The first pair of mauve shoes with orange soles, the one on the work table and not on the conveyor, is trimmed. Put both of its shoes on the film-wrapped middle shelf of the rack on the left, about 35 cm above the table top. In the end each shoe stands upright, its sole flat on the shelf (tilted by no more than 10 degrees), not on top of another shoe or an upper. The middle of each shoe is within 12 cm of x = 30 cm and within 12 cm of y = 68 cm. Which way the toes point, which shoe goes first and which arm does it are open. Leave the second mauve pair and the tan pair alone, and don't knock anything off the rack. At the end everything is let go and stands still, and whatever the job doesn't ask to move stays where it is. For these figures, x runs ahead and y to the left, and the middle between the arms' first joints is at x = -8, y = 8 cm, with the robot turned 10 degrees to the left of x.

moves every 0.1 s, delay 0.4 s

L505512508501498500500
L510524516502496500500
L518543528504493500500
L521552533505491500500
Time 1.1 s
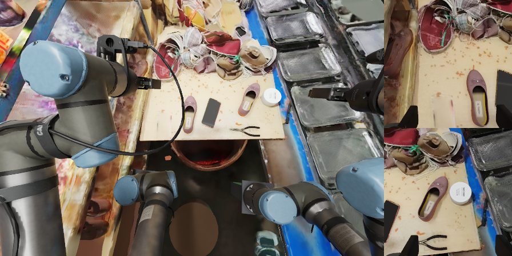C572 R597608310502586551600503491088 L454608323507586550599499489088

L525561535506490500500
L526562534506490500500
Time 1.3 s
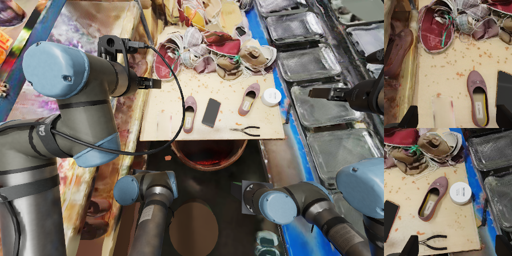C572 R597608310502586551600503491088 L455610325506586551600499490088

L527563530507491501500
L528564527508492501500
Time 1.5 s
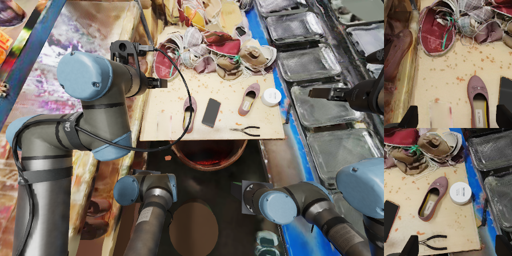C572 R597608310502586551600503491088 L458618330503585553600499495088

L528565516510493501500
L528566508511494501500
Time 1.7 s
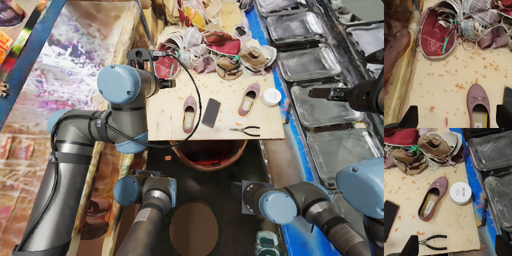C572 R597608310502586551600503491088 L462628336500582557600499501088

L526558486512498502500
L524551471513501502500
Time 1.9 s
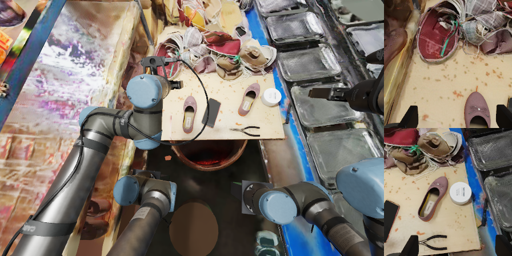C572 R597608310502586551600503491088 L467640342496580560600500507088

L519540450513506501500
L516536441513508501500
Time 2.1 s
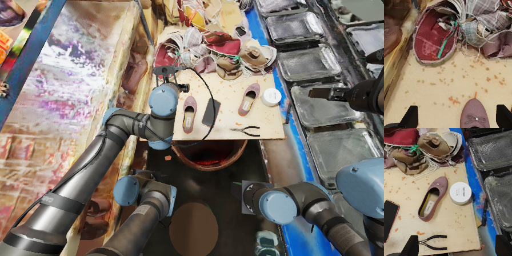C572 R597608310502586551600503491088 L473654345492574567599500512088

L512534437512510501500
L511536441511510501500
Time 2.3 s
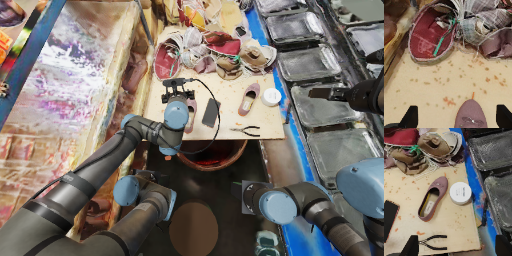C572 R597608310502586551600503491088 L476662342491570571599500512088

L507537460507508500500
L504536477504505500500
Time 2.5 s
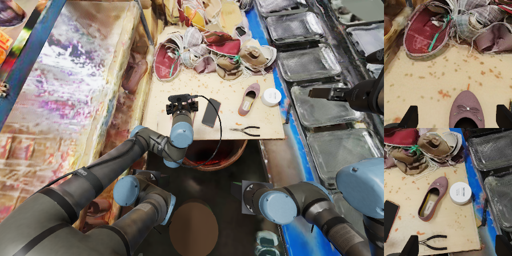C572 R597608310502586551600503491088 L480669333493564577600500509088

L501523493
L501511496
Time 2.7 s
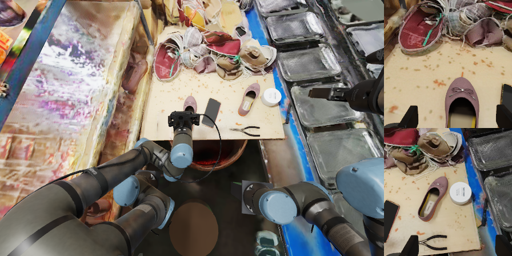C572 R597608310502586551600503491088 L482675322498558582600500503088

hold
hold
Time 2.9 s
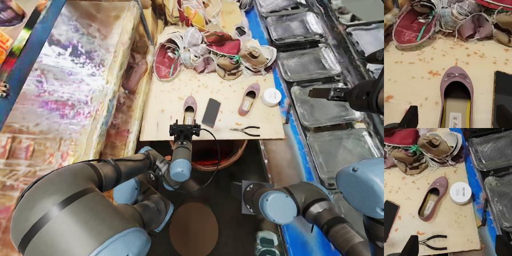C572 R597608310502586551600503491088 L483681315502554584600500498088

hold
hold
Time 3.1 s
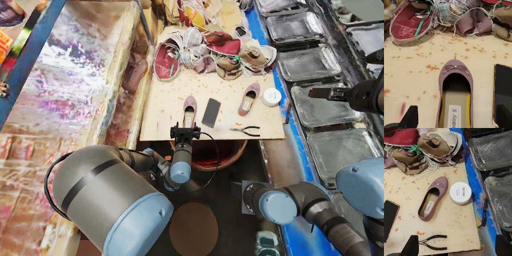C572 R597608310502586551600503491088 L484685314503553585600500497088

L500516502
L500532505
